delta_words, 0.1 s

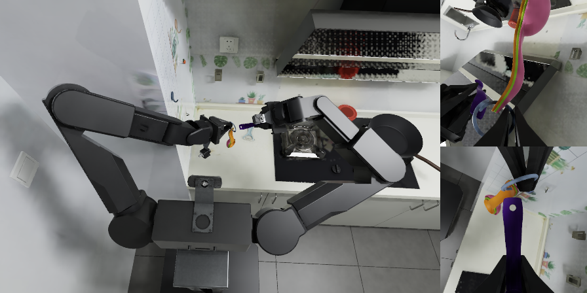R 136 730 523, -60 76 26, -21 -45 87, 14. L 39 740 521, 79 39 47, -60 34 73, 6. Camera 1271, 1 86 51, 100 -1 0

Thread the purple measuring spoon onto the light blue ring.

R left 8 down 3 near 2 tipnear 1 ccw 1 close 14 L close 6
